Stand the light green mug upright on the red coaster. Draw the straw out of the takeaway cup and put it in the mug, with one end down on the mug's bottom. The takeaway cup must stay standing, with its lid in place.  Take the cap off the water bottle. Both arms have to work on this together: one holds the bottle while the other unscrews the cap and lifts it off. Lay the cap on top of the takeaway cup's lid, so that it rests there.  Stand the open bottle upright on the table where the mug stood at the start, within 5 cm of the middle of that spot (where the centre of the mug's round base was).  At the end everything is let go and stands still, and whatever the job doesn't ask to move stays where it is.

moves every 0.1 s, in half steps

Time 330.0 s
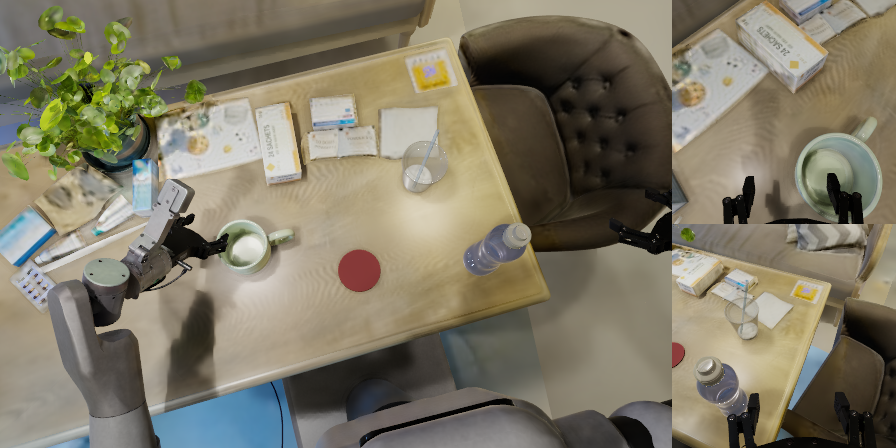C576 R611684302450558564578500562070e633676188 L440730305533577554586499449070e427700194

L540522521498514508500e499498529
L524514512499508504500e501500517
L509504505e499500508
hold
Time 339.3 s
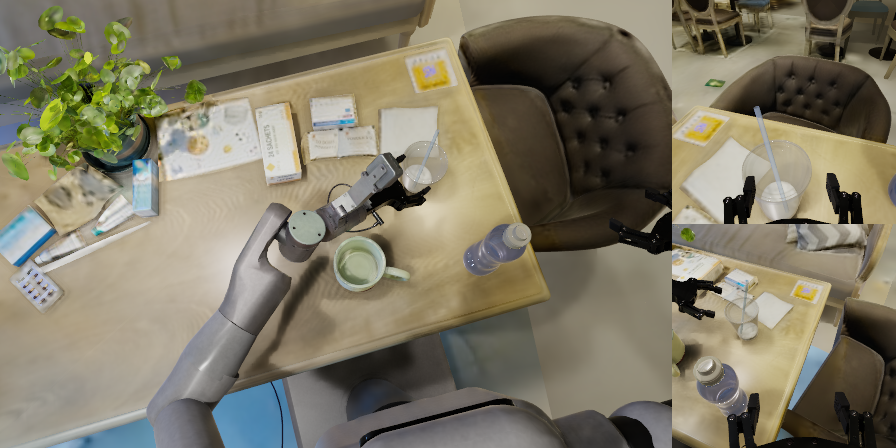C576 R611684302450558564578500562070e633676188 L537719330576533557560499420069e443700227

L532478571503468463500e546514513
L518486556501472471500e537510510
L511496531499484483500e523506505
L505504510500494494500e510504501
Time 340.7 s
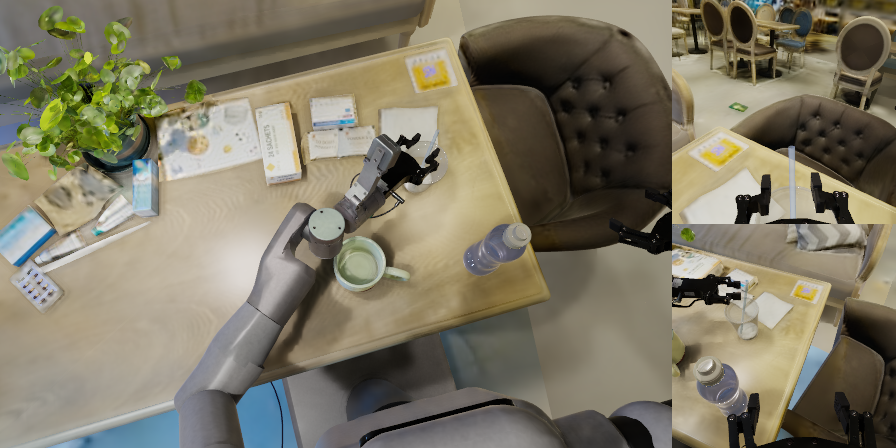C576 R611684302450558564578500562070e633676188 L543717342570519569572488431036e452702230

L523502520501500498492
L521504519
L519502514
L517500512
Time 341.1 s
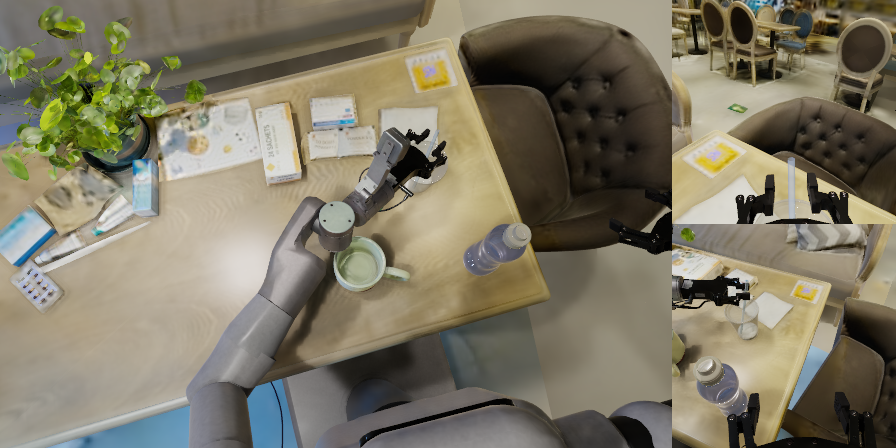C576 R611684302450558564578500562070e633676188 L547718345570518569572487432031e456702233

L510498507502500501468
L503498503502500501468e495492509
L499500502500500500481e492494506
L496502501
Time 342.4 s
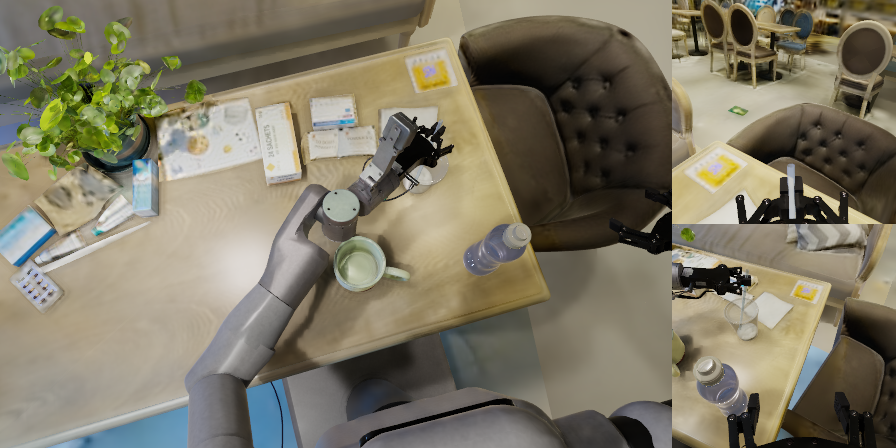C576 R611684302450558564578500562070e633676188 L548710348569518570572487432005e456699237

L505470506e491482516
L503472505
L503472505
L504466508
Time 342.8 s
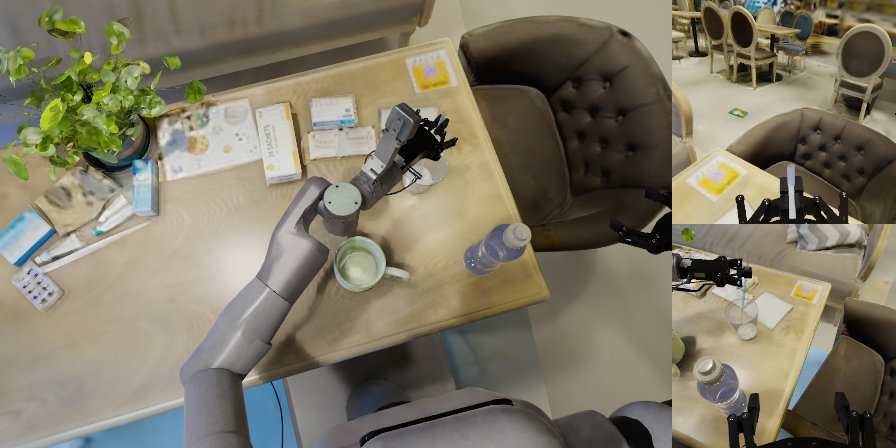C576 R611684302450558564578500562070e633676188 L548705349569519569572487432005e455696239

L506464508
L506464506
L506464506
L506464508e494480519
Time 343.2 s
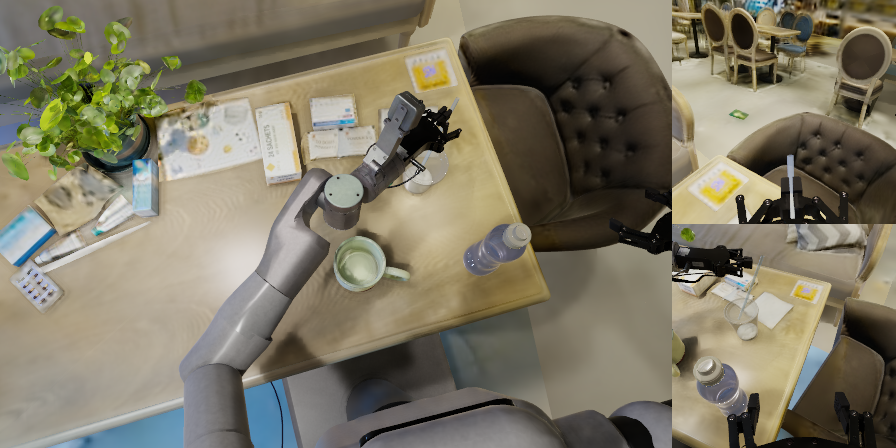C576 R611684302450558564578500562070e633676188 L549700350569518570572487432001e455694241

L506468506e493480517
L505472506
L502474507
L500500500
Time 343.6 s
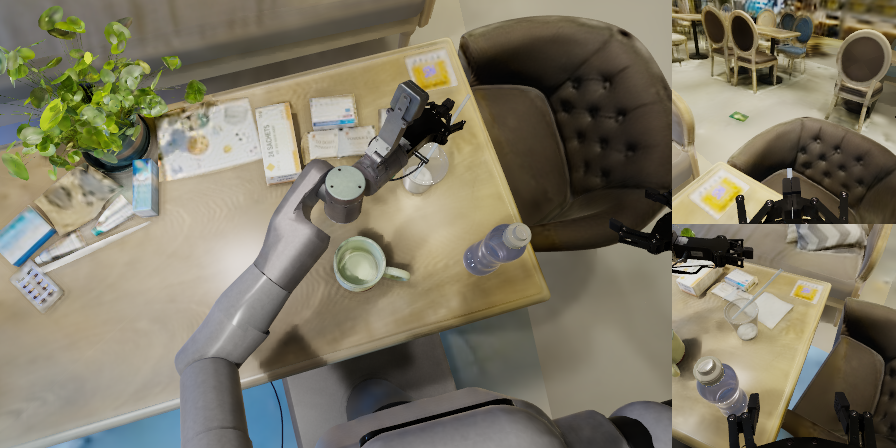C576 R611684302450558564578500562070e633676188 L549695352569518570572488432000e454692244

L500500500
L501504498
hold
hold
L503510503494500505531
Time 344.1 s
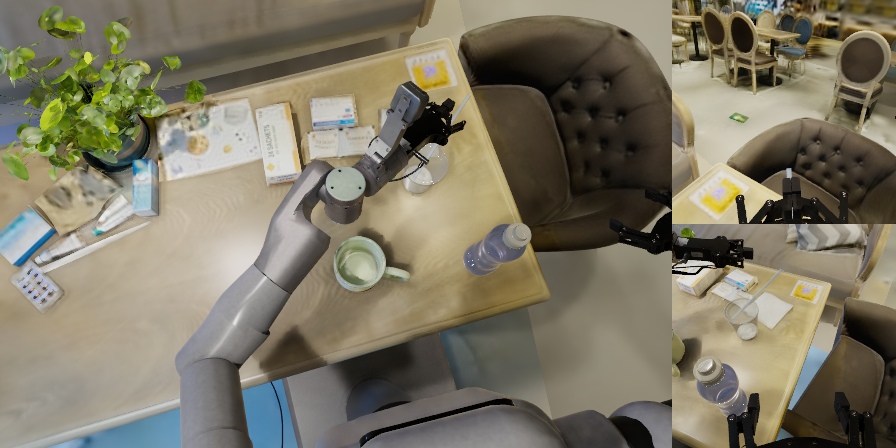C576 R611684302450558564578500562070e633676188 L549696352569519569572487432003e455691244

L507522504491500510531
L513524504490500512524
L516524503490500512506
L513520504491500510500
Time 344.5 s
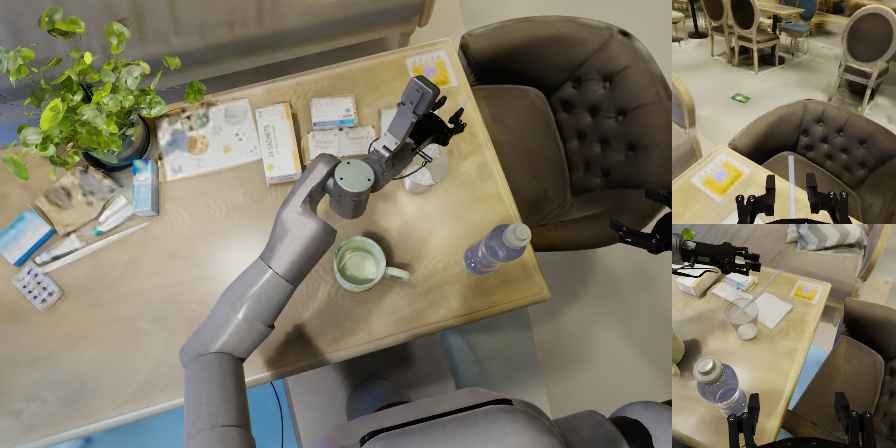C576 R611684302450558564578500562070e633676188 L551701352567530568573488433030e457689246

L513520504491502510500e506478521
L513524504490502512500e508474521
L513526506492500512500
L515526505492500512500
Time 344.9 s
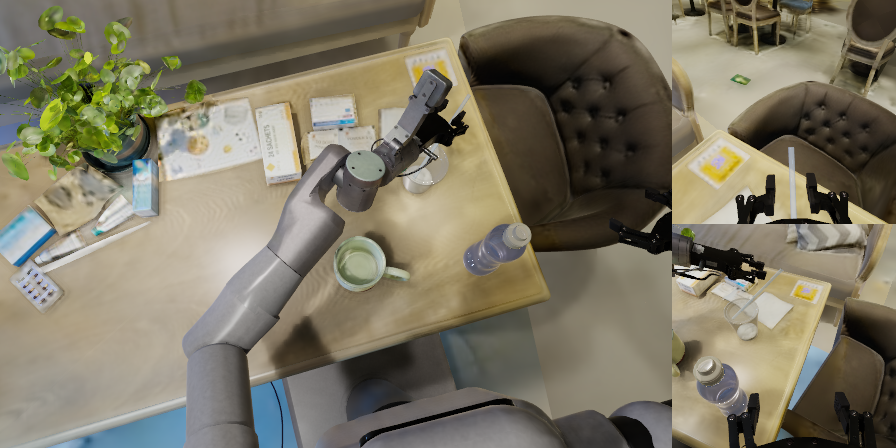C576 R611684302450558564578500562070e633676188 L553706353565538565574489433030e459686250

L514522502493500510500
L516514509496500505500
L520512515e517478518
L524512518e521476519
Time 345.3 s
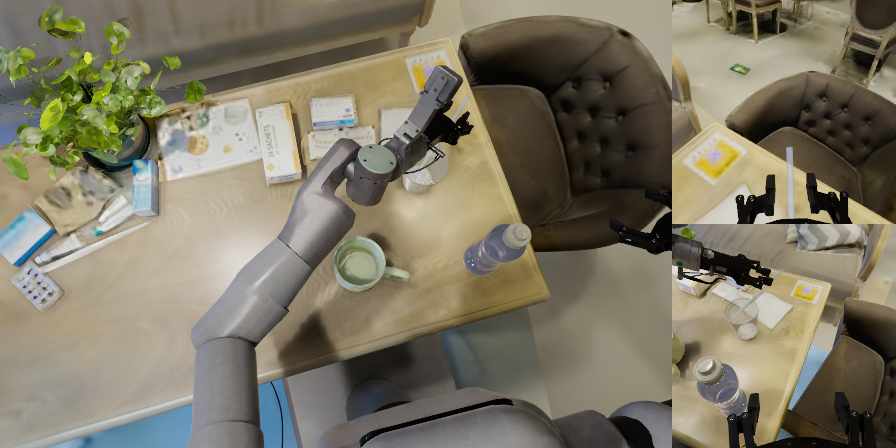C576 R611684302450558564578500562070e633676188 L556710356564543564574489434030e463683253

L519510519
L519508512
L516506509
L511504506500500500470
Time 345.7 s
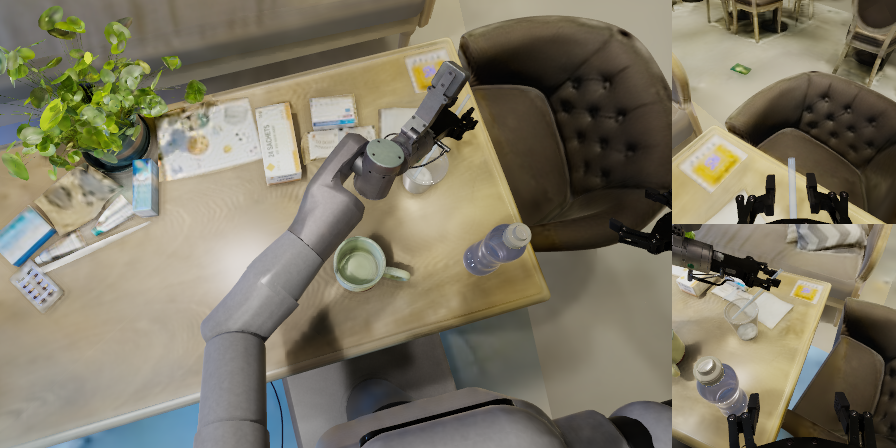C576 R611684302450558564578500562070e633676188 L559712358563543564574490434024e467681255

L506500502500500500470
L504498499500502500482
hold
hold
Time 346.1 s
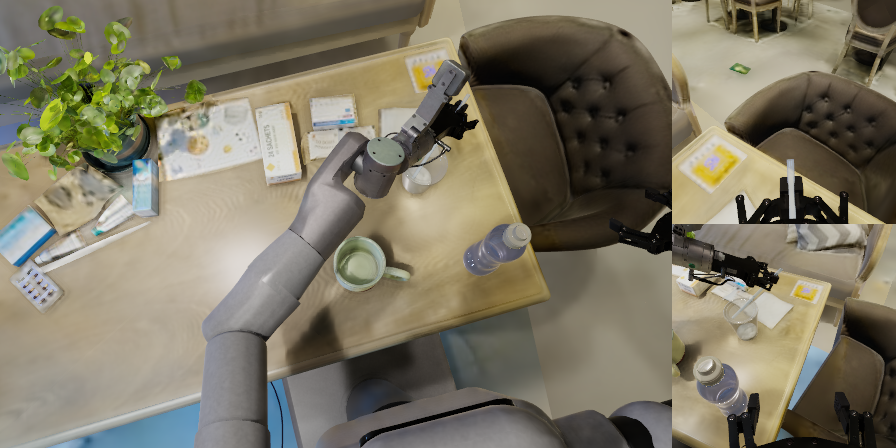C576 R611684302450558564578500562070e633676188 L559712359564544564574490433005e467681255

hold
L499488496508500494496
L496476492516500488496
L491478489517500486496
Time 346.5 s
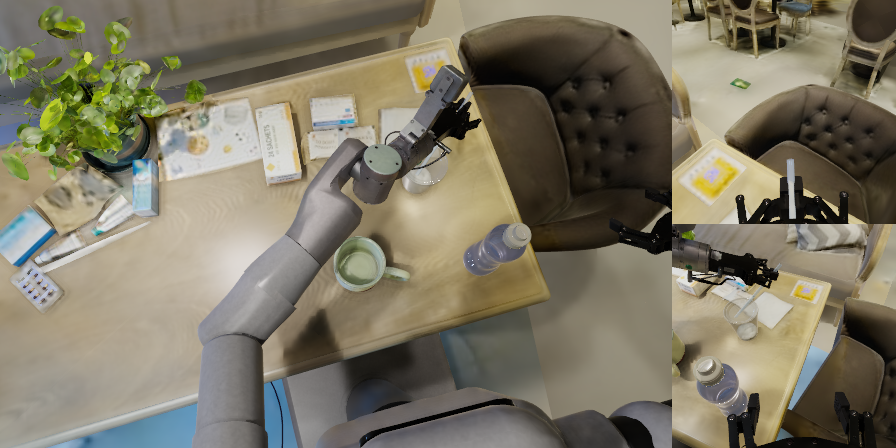C576 R611684302450558564578500562070e633676188 L559708358566535567573491432005e465682253

L492486491511500491496e473506492
L495484494509500492496e480496498
L498476499510500495496
L498472499511500493496
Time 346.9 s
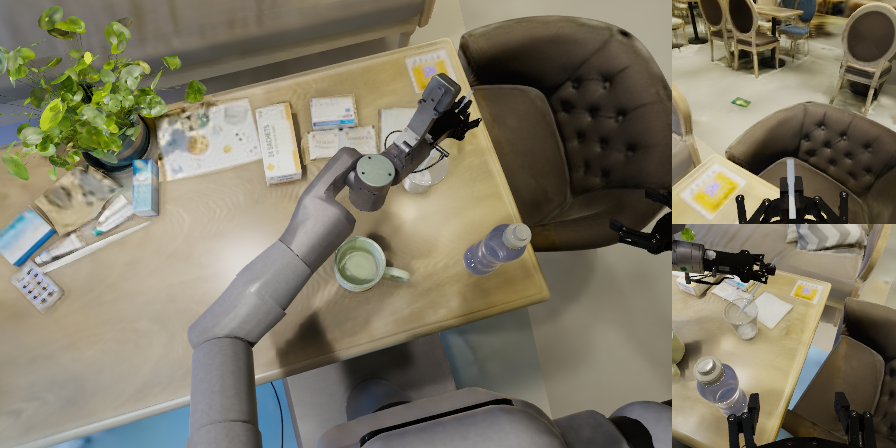C576 R611684302450558564578500562070e633676188 L559704357568526569573492432005e461683252

L498470499511500493496
L498472499509500492496
L498482499506500494496
L498482499506500495496
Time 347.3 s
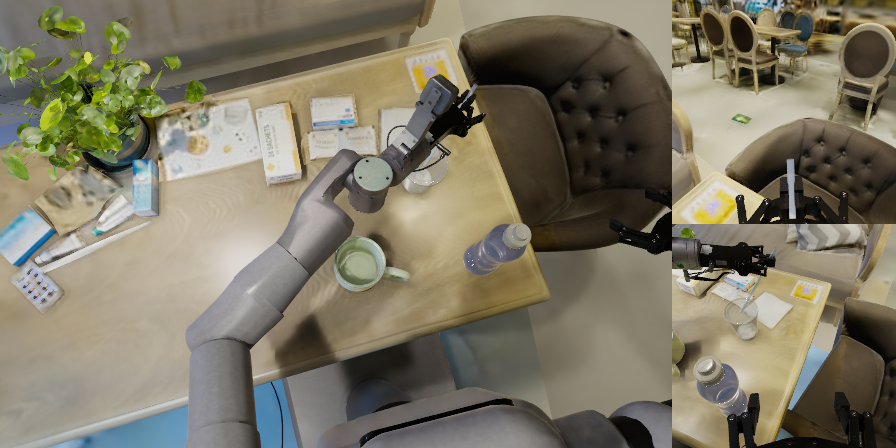C576 R611684302450558564578500562070e633676188 L559699357569519570572492431005e460684252

L498476499506500495496e489492503
L497468501506500494496e488488505
L497470501508500496496
L497472501508500496496
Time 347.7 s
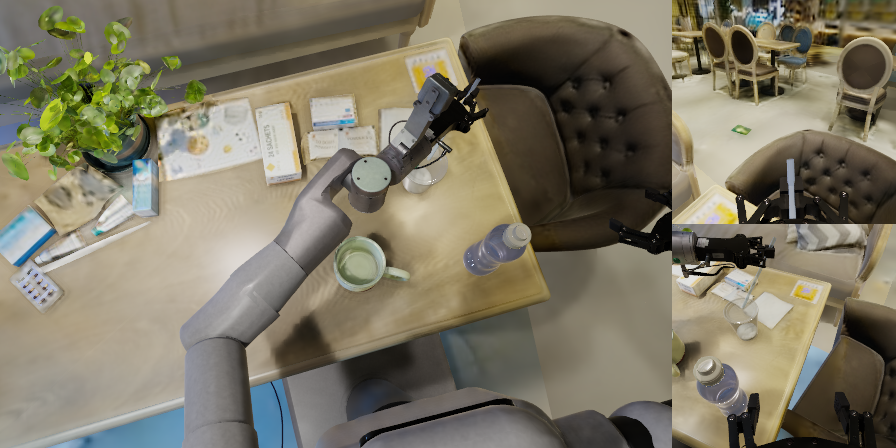C576 R611684302450558564578500562070e633676188 L559693357569513571572493431005e459682252

L497470501508500494496
L497478501506498495496
L497490501
L498500499
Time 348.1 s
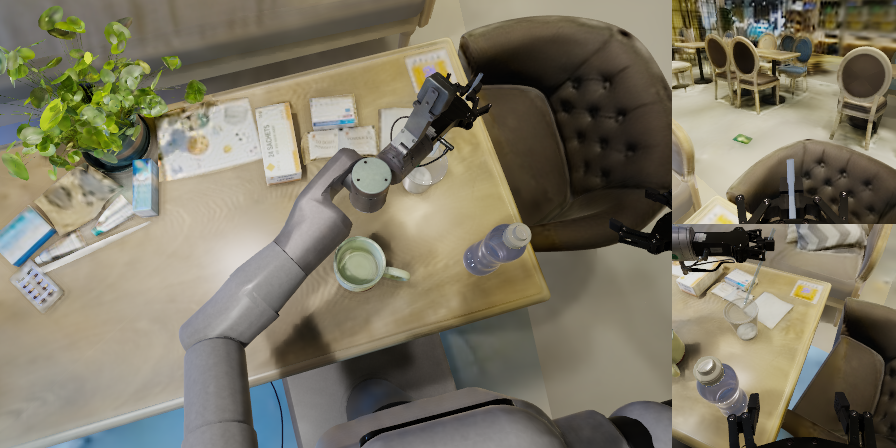C576 R611684302450558564578500562070e633676188 L559689357569509572572493431005e458682252

hold
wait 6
L502494492503504503496e493494502
L510480474510510507496e477480507
L520468443519520514496e454458513
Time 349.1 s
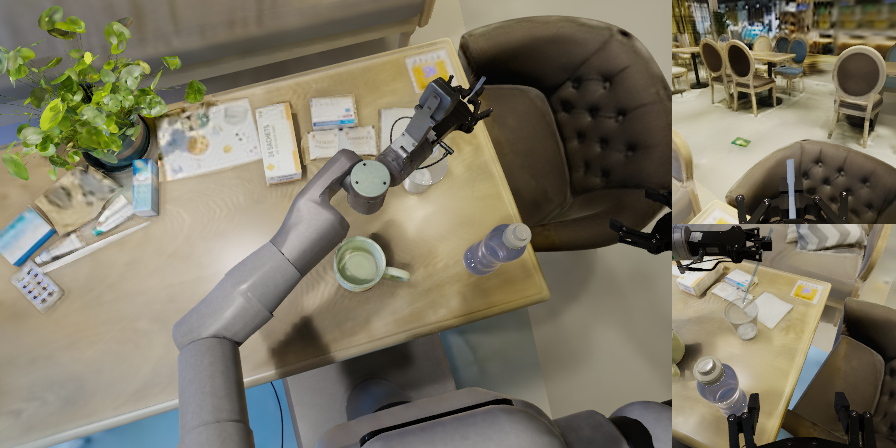C576 R611684302450558564578500562070e633676188 L560687353572508569569499428005e455679252

L522472411522530522496e435438513
L514492385523536528496e422420509
L495520364517536531496e414408500
L470548352509534532496e411400489
